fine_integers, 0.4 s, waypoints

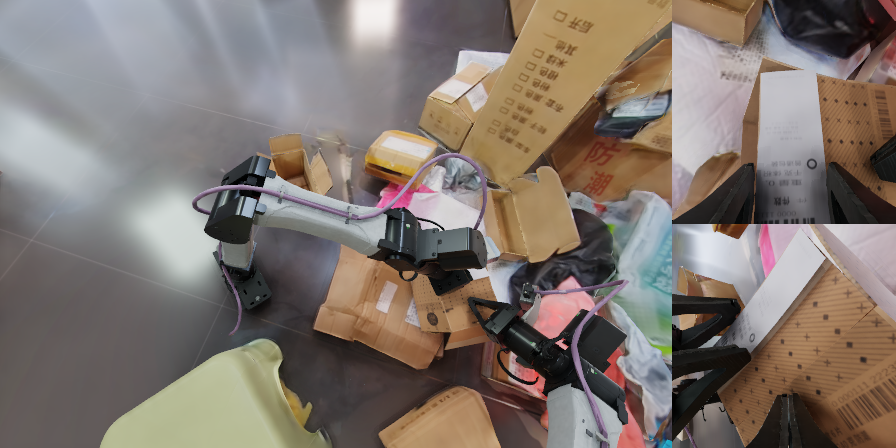R 379 -65 174, 0 85 -53, 31 -51 -80, 0. L 388 2 186, 58 -31 -76, -31 -94 15, 38. Camera 76 -18 810, 23 36 -90, 84 -54 0
37886,-6520,17366,-21105,-3386,-1857,0,38808,210,18627,27113,-3538,9565,3774

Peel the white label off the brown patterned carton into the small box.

37656,-6734,16540,-21464,-3308,-1605,0,38759,130,20780,24760,-1299,8409,3318
